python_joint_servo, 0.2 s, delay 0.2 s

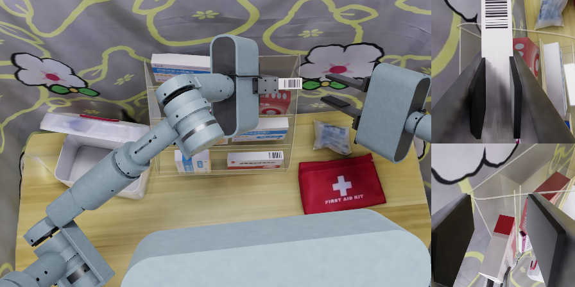R joints 141 -107 86 121 14 -89 -87, 509 -239 285, 69 49 -53, -68 16 -72, 40. L joints -156 -107 147 -99 -13 88 34, 520 -108 312, 37 -54 -76, -87 7 -48, 15. Camera 159 31 1020, 33 -4 -94, -11 -99 0
right.servo_j([2.465, -1.868, 1.504, 2.119, 0.238, -1.559, -1.512])
right.gripper.move(0.040)
left.servo_j([-2.726, -1.861, 2.574, -1.727, -0.220, 1.536, 0.599])
left.gripper.move(0.015)

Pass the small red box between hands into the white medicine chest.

right.gripper.move(0.039)
left.servo_j([-2.745, -1.859, 2.541, -1.655, -0.247, 1.483, 0.638])
left.gripper.move(0.012)
